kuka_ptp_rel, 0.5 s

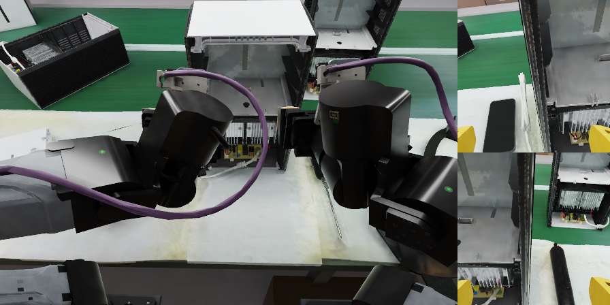R joints 46 39 35 -16 43 12, 253 -132 259, 96 1 -26, 2 -100 5, 70. L joints -59 57 39 -14 -57 -21, 258 75 240, 96 4 -29, 1 -99 -11, 70. Camera -90 -3 546, 66 2 -75, 2 -100 -1

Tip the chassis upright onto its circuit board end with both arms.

R: PTP_REL {A1 0.07, A2 0.06, A3 0.02, A4 -0.09, A5 0.07, A6 0.17}
R: GRIP(69.9)
L: PTP_REL {A1 -0.05, A2 -0.21, A3 -0.38, A4 0.88, A5 -0.05, A6 0.50}
L: GRIP(70.5)
